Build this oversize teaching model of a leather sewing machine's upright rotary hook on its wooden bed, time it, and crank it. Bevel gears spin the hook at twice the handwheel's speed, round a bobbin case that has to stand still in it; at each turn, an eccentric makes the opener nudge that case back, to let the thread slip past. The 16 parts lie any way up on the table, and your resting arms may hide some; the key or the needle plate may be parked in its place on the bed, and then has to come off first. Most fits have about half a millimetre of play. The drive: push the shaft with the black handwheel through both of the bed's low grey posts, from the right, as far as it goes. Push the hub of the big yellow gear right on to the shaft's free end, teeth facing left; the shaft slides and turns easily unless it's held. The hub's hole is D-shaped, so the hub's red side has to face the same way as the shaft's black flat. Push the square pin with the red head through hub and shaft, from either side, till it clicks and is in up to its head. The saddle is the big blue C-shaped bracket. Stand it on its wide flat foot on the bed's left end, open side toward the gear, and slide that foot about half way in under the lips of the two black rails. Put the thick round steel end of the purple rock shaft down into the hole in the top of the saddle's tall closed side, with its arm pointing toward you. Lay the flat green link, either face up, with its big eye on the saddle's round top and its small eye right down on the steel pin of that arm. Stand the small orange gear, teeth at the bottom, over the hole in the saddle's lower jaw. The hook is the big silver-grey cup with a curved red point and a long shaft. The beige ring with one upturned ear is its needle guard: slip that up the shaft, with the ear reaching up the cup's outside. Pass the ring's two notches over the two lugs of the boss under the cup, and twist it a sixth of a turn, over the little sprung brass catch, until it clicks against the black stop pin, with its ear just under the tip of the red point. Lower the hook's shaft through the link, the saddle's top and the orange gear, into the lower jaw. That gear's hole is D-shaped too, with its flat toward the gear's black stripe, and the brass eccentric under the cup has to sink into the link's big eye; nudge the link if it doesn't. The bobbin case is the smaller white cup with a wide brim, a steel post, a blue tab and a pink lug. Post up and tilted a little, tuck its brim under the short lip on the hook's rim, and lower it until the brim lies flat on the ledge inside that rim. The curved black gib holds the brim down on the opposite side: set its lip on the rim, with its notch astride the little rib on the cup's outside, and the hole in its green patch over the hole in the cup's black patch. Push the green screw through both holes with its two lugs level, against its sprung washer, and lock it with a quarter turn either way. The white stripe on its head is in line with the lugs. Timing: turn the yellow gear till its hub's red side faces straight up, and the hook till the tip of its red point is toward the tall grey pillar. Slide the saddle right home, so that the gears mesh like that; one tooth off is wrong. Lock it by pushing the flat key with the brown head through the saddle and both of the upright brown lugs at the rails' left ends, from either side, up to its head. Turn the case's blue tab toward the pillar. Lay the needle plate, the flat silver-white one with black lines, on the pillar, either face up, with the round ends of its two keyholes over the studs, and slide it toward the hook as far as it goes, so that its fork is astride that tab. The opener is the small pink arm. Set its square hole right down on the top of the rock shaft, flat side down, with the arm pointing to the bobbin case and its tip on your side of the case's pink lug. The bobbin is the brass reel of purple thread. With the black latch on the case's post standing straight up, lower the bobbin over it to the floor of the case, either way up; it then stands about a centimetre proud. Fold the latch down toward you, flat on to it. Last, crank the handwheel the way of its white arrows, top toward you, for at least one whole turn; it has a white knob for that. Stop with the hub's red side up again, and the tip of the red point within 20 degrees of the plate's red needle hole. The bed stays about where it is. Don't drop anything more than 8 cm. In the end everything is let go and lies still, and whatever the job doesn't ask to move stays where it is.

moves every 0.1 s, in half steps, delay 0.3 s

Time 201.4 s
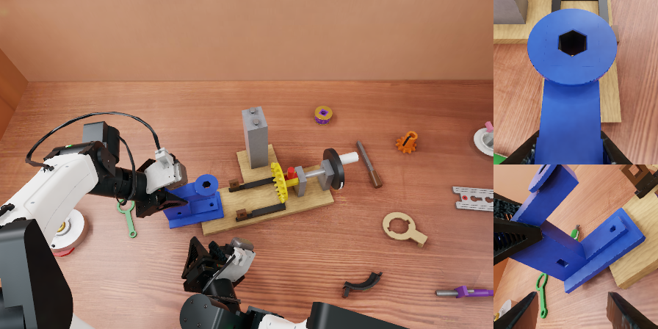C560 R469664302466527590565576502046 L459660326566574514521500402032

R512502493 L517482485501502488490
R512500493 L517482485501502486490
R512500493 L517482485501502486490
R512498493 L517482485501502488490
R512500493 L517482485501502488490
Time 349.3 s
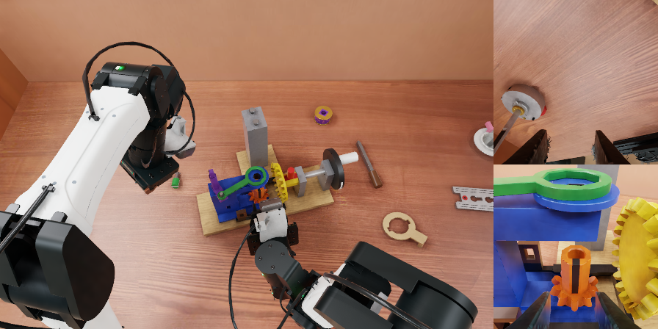C560 R499667323478525594597499523030 L441643323465593488570517430030

L422526495474510530500
L417528493470512530505
L415528494468514530505
L424524495472512528500
L420528495468512528500
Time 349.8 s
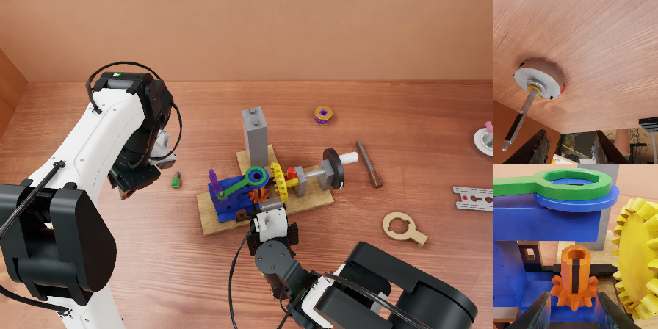C560 R499667323478525594597499523030 L425649323449582476565519426033

L416528498466514528500
L426524497470514526500
L424522497468514524500
L426520499470516524500
L428522501469514522500
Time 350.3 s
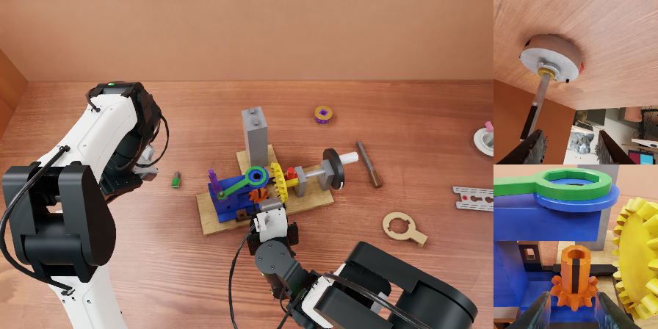C560 R499667323478525594597499523030 L412655322438570465560514421034

L446514502477512518500
L456510505479512513500
L460506507481512513500
L460508507483510511500
L462506507485510511500
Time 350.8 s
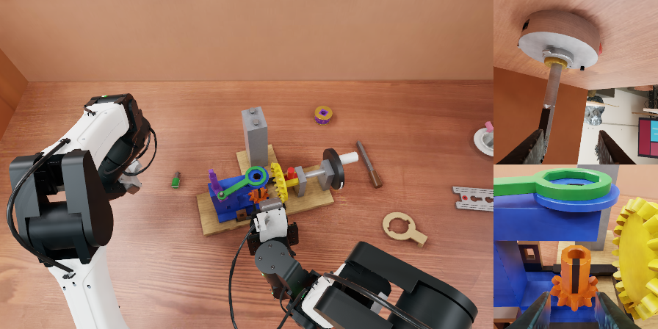C560 R499667323478525594597499523030 L402658321430558459556508417034

L466502508489510509500
L471502510489508509500
L473504510489508509500
L473506510489508509500
L472502508489508509500
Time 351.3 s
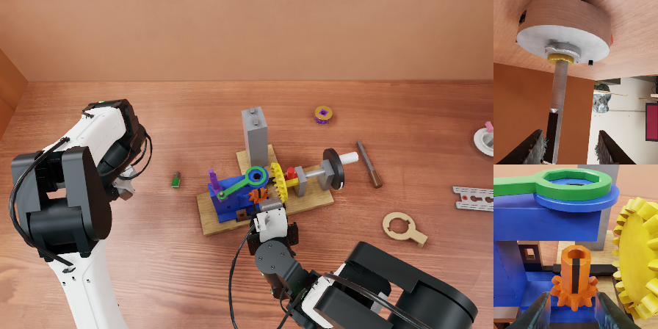C560 R499667323478525594597499523030 L397660321427552457553504415034

L479498509492506507500
L483498509494506506500
L489496509496506504500
L489496509496506504500
L491498509496506504500
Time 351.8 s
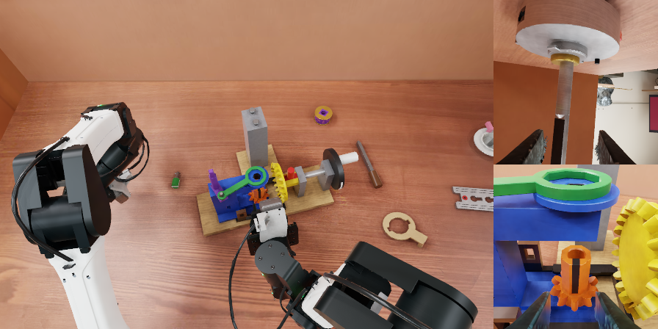C560 R499667323478525594597499523030 L394662321425549455552502415034

L491498509496504504500
L491498509496504504500
L491498509496504504500
L490498507496504504500
L490498507496504504500
L490498507496504504500
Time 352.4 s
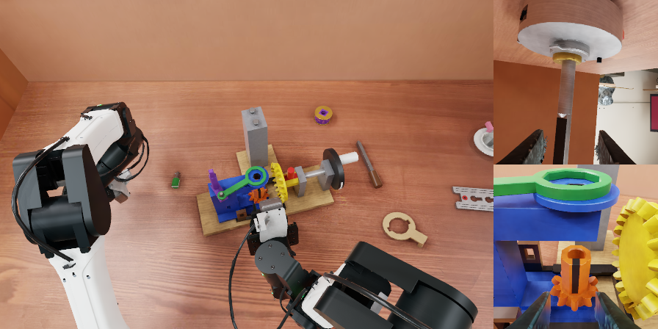C560 R499667323478525594597499523030 L394661321425549456551502414034

L490498507496504504500
L490498507496504504500
L492498505
L494498502
L496498502
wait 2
